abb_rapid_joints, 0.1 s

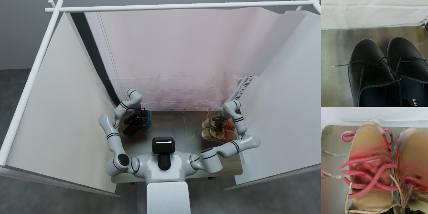R joints 25 57 -85 -91 -99 -111 287, 275 -399 258, 0 1 -100, -100 0 0, 21. L joints -73 -84 106 70 109 112 -316, 373 156 262, -1 0 -100, 99 -10 -1, 14. Camera -189 38 1452, 48 -3 -87, -6 -100 1
T_ROB_R: MoveAbsJ [24.6,57.1,-85.4,-91.2,-98.9,-110.7,286.9], vmax, fine, tool0;
T_ROB_R: g_MoveTo 20.9;
T_ROB_L: MoveAbsJ [-72.5,-84.5,105.9,69.7,108.6,111.7,-316.2], vmax, fine, tool0;
T_ROB_L: g_MoveTo 13.6;

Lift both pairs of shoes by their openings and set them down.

T_ROB_R: MoveAbsJ [24.7,56.9,-85.3,-91.3,-98.6,-110.8,286.8], vmax, fine, tool0;
T_ROB_R: g_MoveTo 0.0;
T_ROB_L: MoveAbsJ [-72.8,-84.2,105.7,69.6,108.5,111.6,-316.2], vmax, fine, tool0;
T_ROB_L: g_MoveTo 0.0;
